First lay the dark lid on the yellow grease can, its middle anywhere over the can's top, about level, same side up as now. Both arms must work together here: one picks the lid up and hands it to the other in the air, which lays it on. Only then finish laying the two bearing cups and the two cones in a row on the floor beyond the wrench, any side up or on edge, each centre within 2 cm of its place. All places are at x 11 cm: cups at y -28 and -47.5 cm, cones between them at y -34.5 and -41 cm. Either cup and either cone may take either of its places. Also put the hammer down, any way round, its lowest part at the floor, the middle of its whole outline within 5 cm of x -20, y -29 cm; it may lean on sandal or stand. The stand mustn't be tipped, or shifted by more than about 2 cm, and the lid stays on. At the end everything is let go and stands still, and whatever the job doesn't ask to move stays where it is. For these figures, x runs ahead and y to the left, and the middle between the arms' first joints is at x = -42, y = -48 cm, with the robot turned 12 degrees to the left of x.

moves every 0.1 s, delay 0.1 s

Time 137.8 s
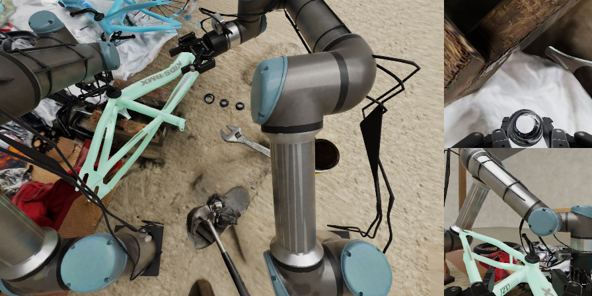C571 R460634365415500447447501585075 L377687378500600499415500447044

L517427497
L522421496
L522430495
L521439495
L515458497
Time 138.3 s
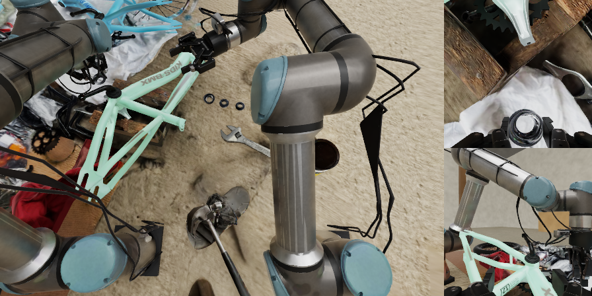C571 R460634365415500447447500585075 L382668377500600499415500447044

L509473498
L505484499
L502491500
L501495500
L501497500
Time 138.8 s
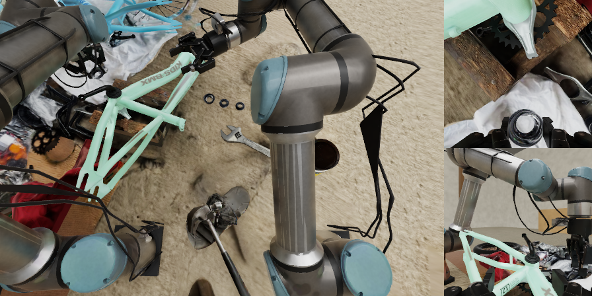C571 R460634365415500447447500585075 L385660376500600499415500447044

L500498500
L500499500
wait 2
L510495502
L538480503
L578458502
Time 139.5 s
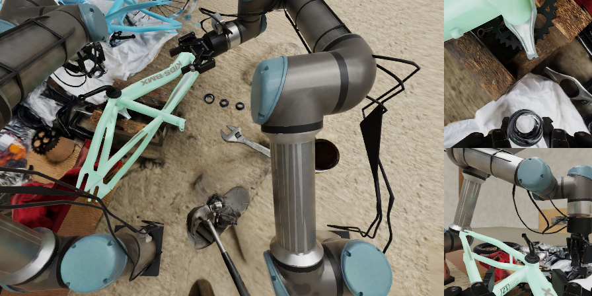C571 R460634365415500447447500585075 L385659377500600500415500447044

L620436496
L605443495
L626431483
L594449484
L610439471
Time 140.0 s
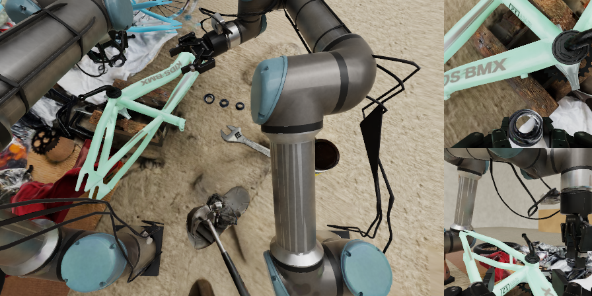C571 R460634365415500447447500585075 L414643376500600500415500447044

L615434460
L593447465
L588448460
L567460465
L547472474
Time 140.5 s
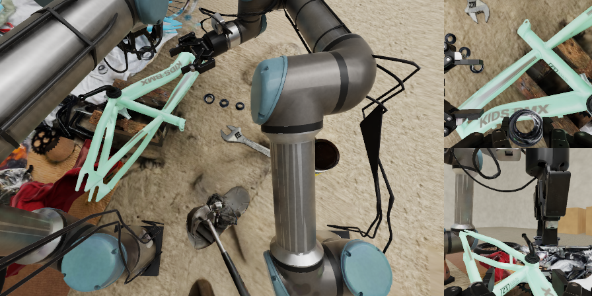C571 R460634365415500447447500585075 L444626367500600500415500447044

L529483483
L516491490
L508496495
L503499498
hold
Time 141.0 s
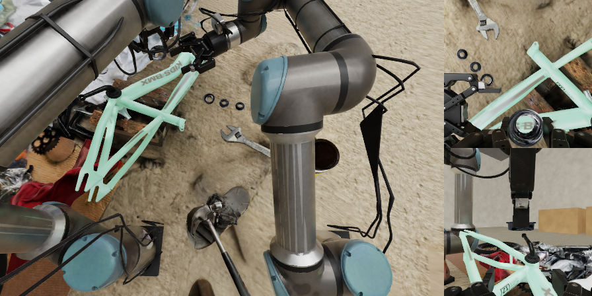C571 R460634365415500447447500585075 L454620361500600500415500447044

L498501501
L497502502
L497502502
L497502502
L498502502
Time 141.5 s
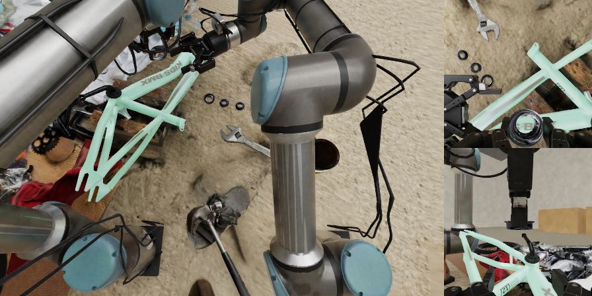C571 R460634365415500447447500585075 L454620361500600500415500447044

hold
hold
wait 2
R495492497
R490483494
R484472489
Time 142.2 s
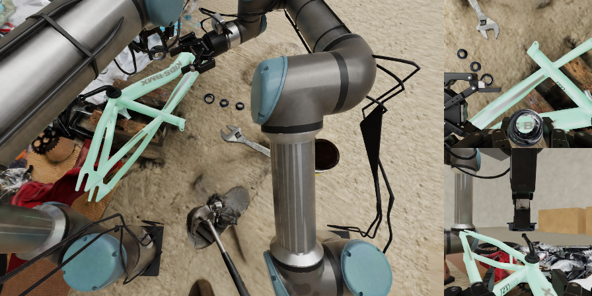C571 R460634365415500447447501585075 L454620362500600500415500447044

R479462486
R477459485
R477459485
R480463487
R483468489
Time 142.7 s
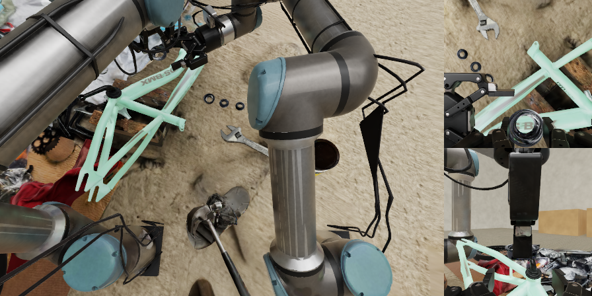C571 R455624362415500447447501585075 L454620361500600500415500447044

R488476492
R492484494
R495490497501500500460
R497493498501500500460
R499495499501500500460
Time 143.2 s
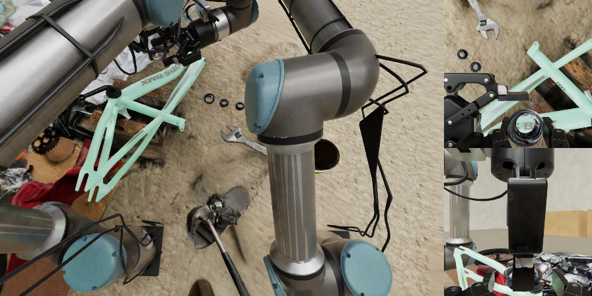C571 R451619360415500447447501585075 L454620361500600500415500447044

R499496499
R499497499501500500460
R500498500500500500460
R499498501500501500460 L502500499
R499499501500501500460 L502500499
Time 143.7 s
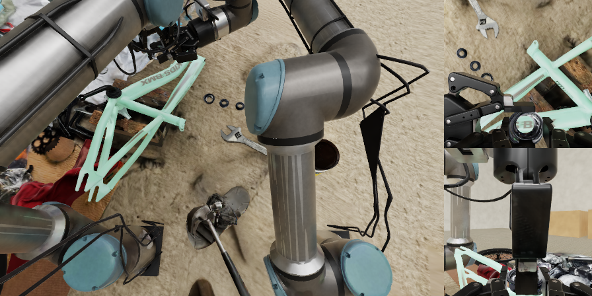C571 R451618359416500446446500584043 L454620362500600500415500447044

R499499501500501500460 L502500499
L502501499
L502501499
L502501499
L502501499
L502501499
L502501499500500500520
L502501499500500500520
L502501499500500500520
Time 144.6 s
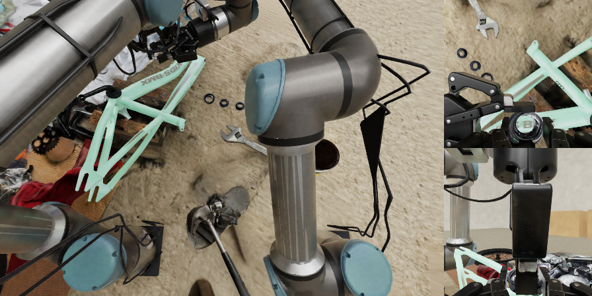C571 R451617359415500447447500585043 L453620362500600500415500447044

L502501499500500500520
L502492499499500500520
L501482500500500500505
L496465501
L491451503
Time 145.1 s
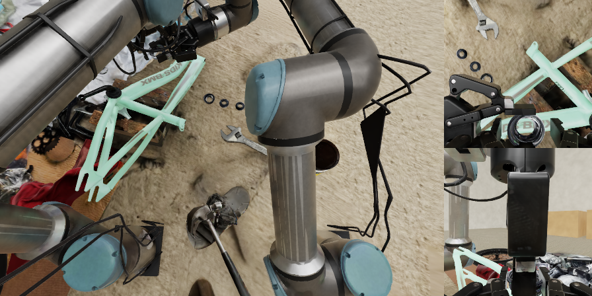C571 R451617359415500447447500585043 L454619361500600500415499447064

L481444505
L472441507
L471449507
L472458506
L480472505
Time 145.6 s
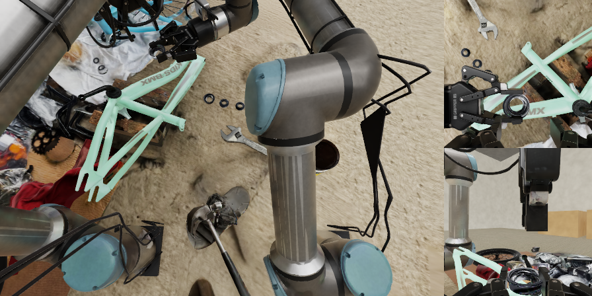C571 R451617359415500447447500585043 L448602363500600500415500447064

L487483503
L493491502
L497495502
L498498501
hold
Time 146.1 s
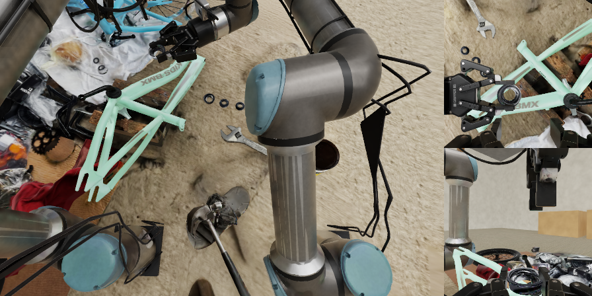C571 R451617359415500447447500585043 L445598363500600500415500447064

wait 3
R504502501
R513509502501499500490
R528520504503498499490
R546534507505497498490
R565547507506496496490
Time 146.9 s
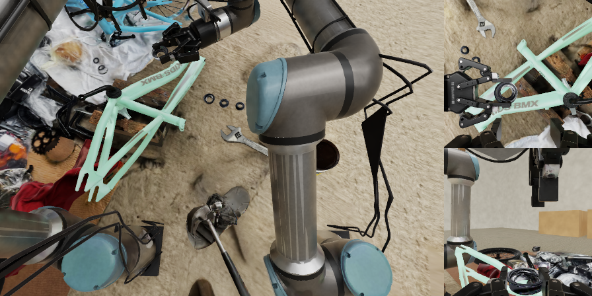C571 R454620360416501446446500584043 L444598363500600500415500447064

R582559507508496494490
R596572504510495492490
R607582500511495490490
R584565499509496491490
R588570495509497489490
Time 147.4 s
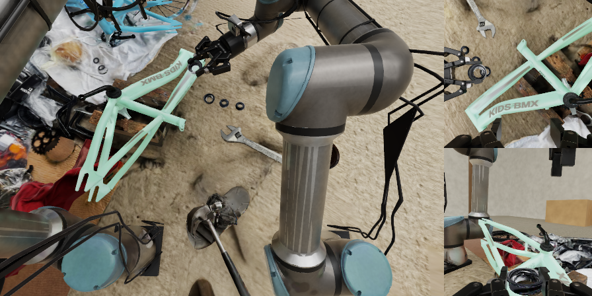C571 R481641361419512443442496581043 L444598364500600500415500447064

R591573492509498487490
R599580488510498485490
R579563489508499488490
R579563487508499486490
R574560486508500486490
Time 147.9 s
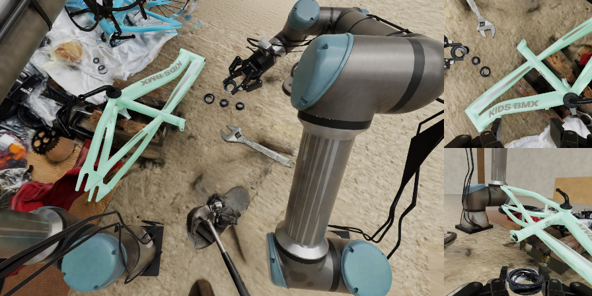C571 R507662359423527442440497580043 L444598363500600500415500447064

R572558485507500486490
R565552486506501487490
R550540488505501489490
R533526492503501492490
R520514495502500495490
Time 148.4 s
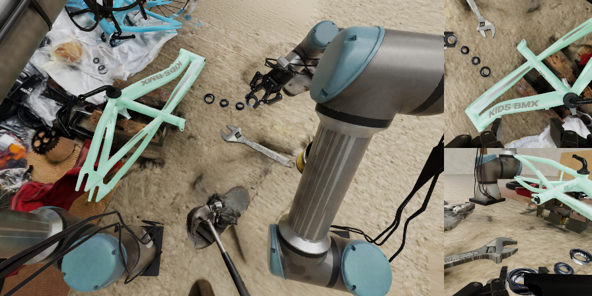C571 R526678355427540445440500580043 L444598363500600500415500447064

R510506498
R505502500
R502500500
hold
hold
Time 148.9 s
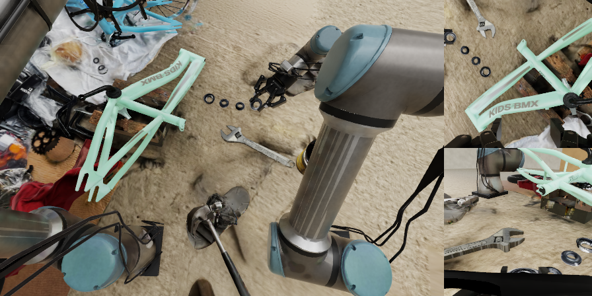C571 R528680354428542445439501579043 L444598363500600500415500447064

R501504501
R500509501
R500514500
R500519500
R500519499
R500517499
R499512499
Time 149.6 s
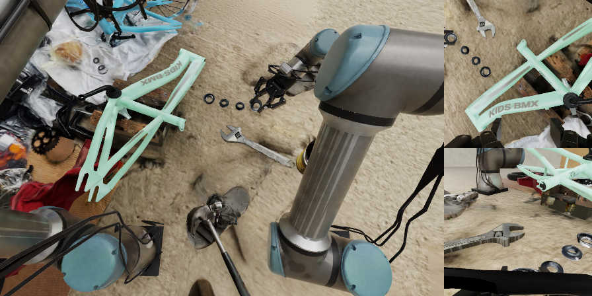C571 R528683354428543445439500580043 L444598363500600500415500447064

R499508499
R499505500500500501519
R499503500500500501519
R499502500500500501519
R499502500500500500519
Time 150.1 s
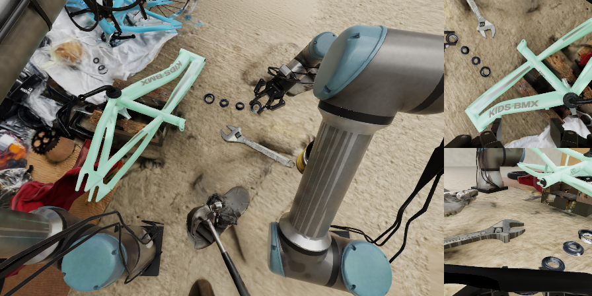C571 R528685354428543445439500579043 L444598363500600500415500447064

R500501500500500500519
R500500500500500500507
R500490500
R500481500
R500462500
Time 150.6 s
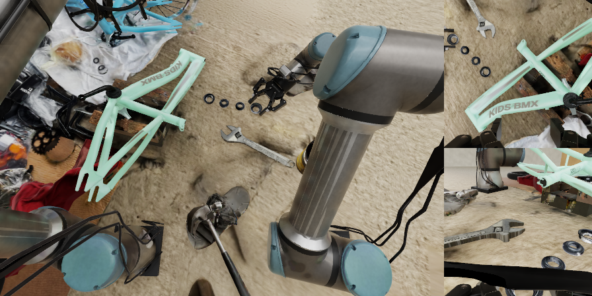C571 R528685354428542445439500580061 L444598363500600500415500447064

R500445500
R500431501500500500507
R500421501500500500507
R500419501500500500512
R500419500500500500512
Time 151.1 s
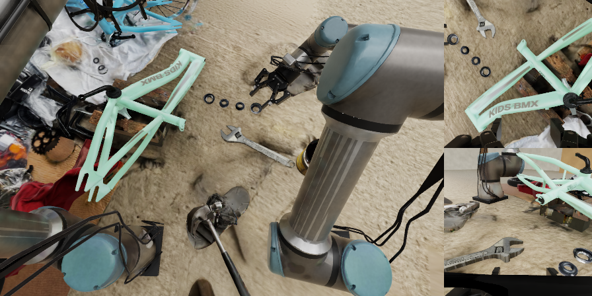C571 R528670354428542445439500580063 L444598363500600500415500447064

R500430500501500500511
R500442500501500500507
R500460500501500499505
R500474500
R501485500
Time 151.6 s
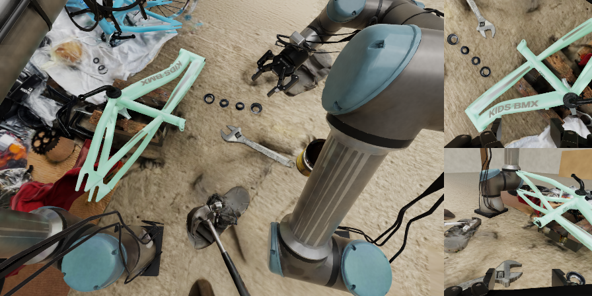C571 R528651354428542445439500580075 L444598363500600500415500447064

R500491500
R501494500
R500496500
R500498500
hold
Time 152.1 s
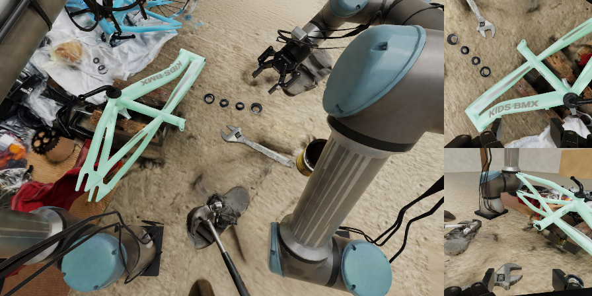C571 R528648354428543445440500580075 L444598363500600500415500447064

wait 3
R495502496500499500500
R483504484502494498500
R466507465506487496500
R446511441510479492500
R430516416515471489500
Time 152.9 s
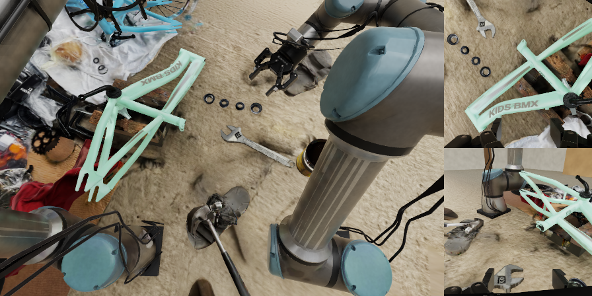C571 R523649349433546442434499575075 L444598363500600500415500447064

R419521392520464487500
R436518410517470489500
R436521394520466488500
R440525380524462488500
R454521401520469491500
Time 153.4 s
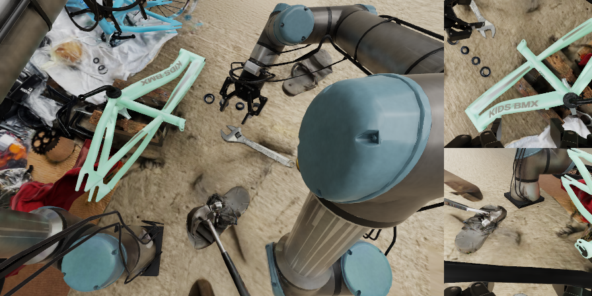C571 R502654320461565434413497549075 L444598363500600500415500447064

R458525385525465491500
R466528374529462491500
R476523398524469493500
R482526387528466495500
R492527383531464497500
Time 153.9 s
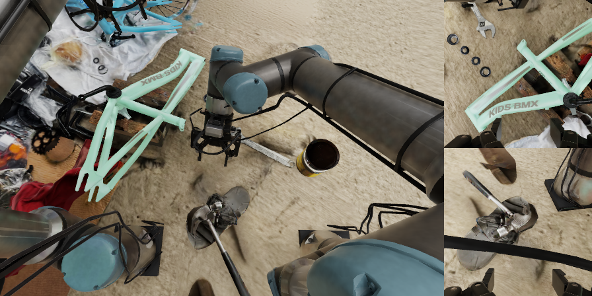C571 R491661289488582444401497516075 L444598363500600500415500447064

R500530376535462499500
R504523403528470500500
R512523407529471502500
R518521414528472505500
R522520418528473507500
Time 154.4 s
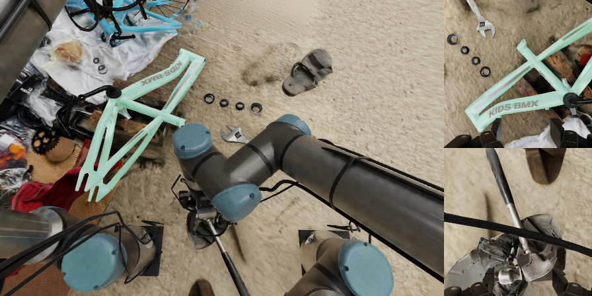C571 R490668257505596471402499481075 L444598363500600500415500447064

R525518426526475508500
R524515439522479508500
R520511456516485506500
R514508472510490504500
R508505484505494502500
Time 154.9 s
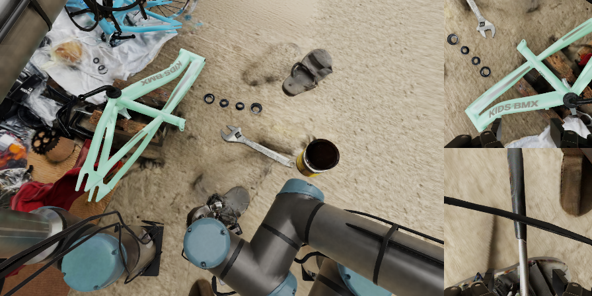C571 R497673236501600498410500457075 L444598363500600500415500447064

R505503492503497501500
R503502496
R502501498
R501501499
hold
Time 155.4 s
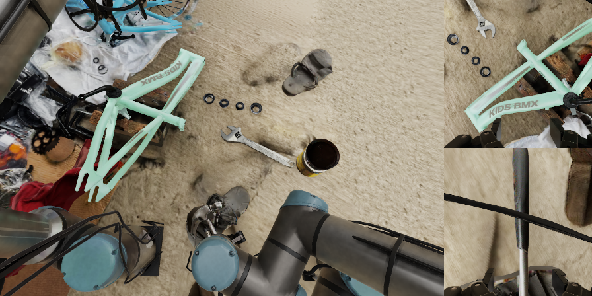C571 R498674234500600500411500454075 L444598363500600500415500447064

hold
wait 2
R500506500499499500470
R499512499499498500470
R499518499499497500470
R498521500
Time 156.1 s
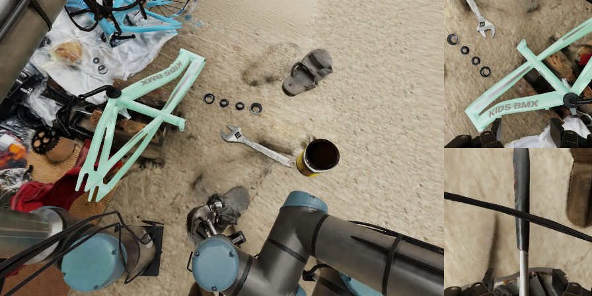C571 R498675233500600500411500454072 L444598363500600500415500447064

R499523500500498500477
R499523500500498500491
R499520500
R499517500
R500514500
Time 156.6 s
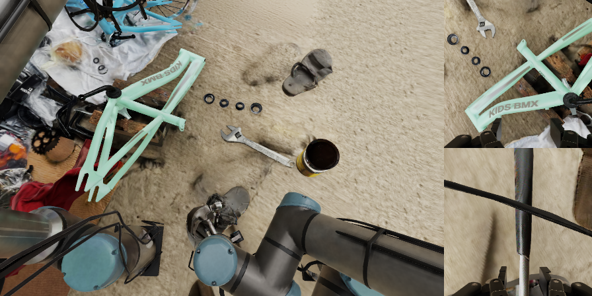C571 R497682233500600500412500452045 L444598363500600500415500447064

R500513500
R500509500
R500506500
R500503500500500500460
R500501500500500500460
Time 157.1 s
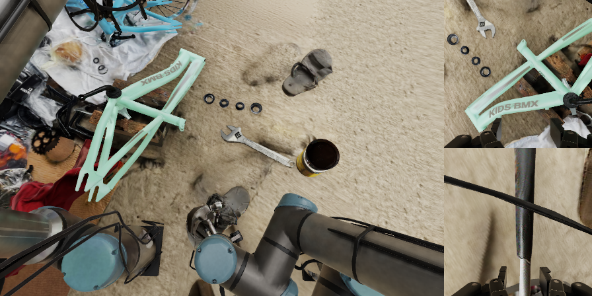C571 R497685233500600500413500452045 L444598363500600500415500447064

R500500500500500500460
hold
R500499500500500500461
R500499500500500500476
R500488501500500500486
